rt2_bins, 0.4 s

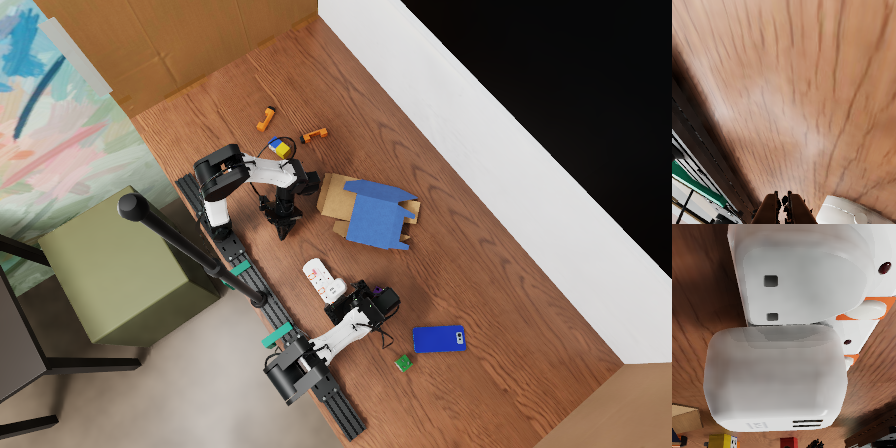R 188 -143 82, -3 59 -81, -100 -3 2, 90. L 151 120 61, -49 -46 -74, 86 -13 -49, 0. Camera 56 -272 1349, 19 24 -95, 81 -59 1

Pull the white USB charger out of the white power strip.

0 132 143 104 128 126 129 12 128 128 128 128 128 128 255
